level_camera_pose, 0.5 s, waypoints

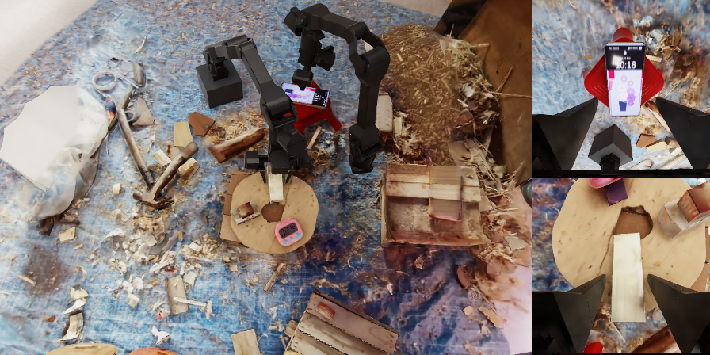R 28 970 572, -4 92 -40, -100 -7 -6, 59. L 132 932 948, 0 100 0, -25 0 -97, 85. Camera 1141, 0 86 51, 100 0 0
R507742393496592460400493494059 L533733487500600500475500403085

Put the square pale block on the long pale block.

R507740394496591460400493494057 L533733487500600500475500403086
